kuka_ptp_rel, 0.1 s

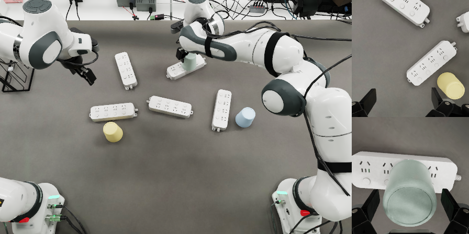R joints 26 58 10 -58 -10 116 4, 663 -105 86, 0 1 -100, 54 -84 0, 88. L joints -13 -8 -9 -135 -1 127 13, 445 339 242, 0 1 -100, -57 -82 -1, 88. Camera -63 -3 1034, 39 -3 -92, -2 -100 2

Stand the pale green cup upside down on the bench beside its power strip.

R: GRIP(84.4)
L: GRIP(88.4)
